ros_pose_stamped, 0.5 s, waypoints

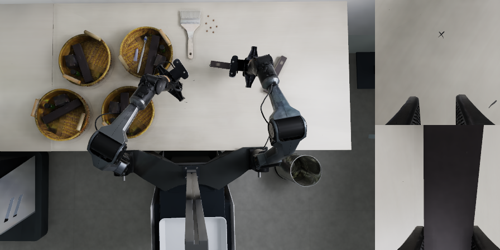R 393 -254 87, 21 0 -98, 97 -14 20, 27. L 332 45 129, 21 -36 -91, -85 -53 2, 24. Camera 110 2 1146, 4 1 -100, -3 -100 -1
right_pose: {position: {x: 0.3928, y: -0.2541, z: 0.0875}, orientation: {x: 0.752, y: 0.651, z: 0.078, w: 0.068}}
right_gripper: {position: 0.0272}
left_pose: {position: {x: 0.3315, y: 0.0451, z: 0.1294}, orientation: {x: 0.856, y: -0.471, z: 0.182, w: 0.109}}
left_gripper: {position: 0.0236}

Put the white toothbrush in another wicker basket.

right_pose: {position: {x: 0.4117, y: -0.2361, z: 0.0955}, orientation: {x: 0.588, y: 0.792, z: 0.131, w: 0.097}}
right_gripper: {position: 0.0239}
left_pose: {position: {x: 0.3108, y: -0.0012, z: 0.0923}, orientation: {x: 0.826, y: -0.513, z: 0.200, w: 0.121}}
